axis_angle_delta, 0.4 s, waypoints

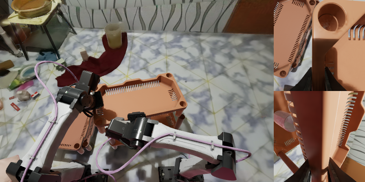R 199 -36 408, 77 -8 -64, 64 9 76, 21. L 276 164 407, 45 4 -89, 22 -97 6, 13. Camera -112 -31 1061, 56 0 -83, -3 -100 -2

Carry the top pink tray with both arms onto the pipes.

right position: 0.3 -1.4 0.6; rotation: -0.26 -0.75 -0.61 5.6; gripper: 0.0
left position: 1.6 -2.1 0.0; rotation: -0.47 -0.37 -0.80 4.9; gripper: 0.0
